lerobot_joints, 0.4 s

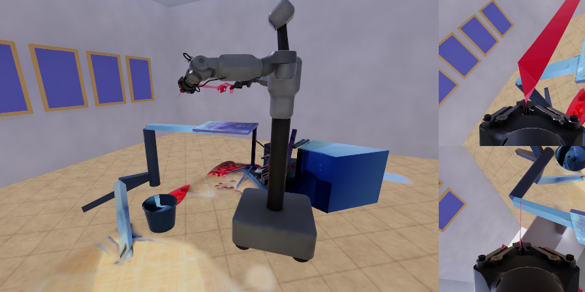R joints -94 24 81 90 -144 -11 67, 476 -443 264, 70 64 -31, -67 46 -58, 2. L joints 112 -4 -83 -68 -53 -34 65, 501 523 272, 67 -68 -30, -68 -39 -62, 3. Camera -22 1561 311, 28 -92 -29, -96 -29 -2
{"right_j1.pos": -93.7, "right_j2.pos": 23.9, "right_j3.pos": 81.5, "right_j4.pos": 89.6, "right_j5.pos": -144.1, "right_j6.pos": -10.7, "right_j7.pos": 66.7, "right_grip.pos": 2, "left_j1.pos": 112.4, "left_j2.pos": -3.5, "left_j3.pos": -83.3, "left_j4.pos": -68.0, "left_j5.pos": -52.7, "left_j6.pos": -33.8, "left_j7.pos": 65.3, "left_grip.pos": 3}

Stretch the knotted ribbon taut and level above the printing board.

{"right_j1.pos": -93.8, "right_j2.pos": 23.8, "right_j3.pos": 82.0, "right_j4.pos": 88.2, "right_j5.pos": -144.3, "right_j6.pos": -11.0, "right_j7.pos": 67.1, "right_grip.pos": 0, "left_j1.pos": 112.6, "left_j2.pos": -3.1, "left_j3.pos": -83.0, "left_j4.pos": -66.2, "left_j5.pos": -53.3, "left_j6.pos": -34.5, "left_j7.pos": 65.7, "left_grip.pos": 0}
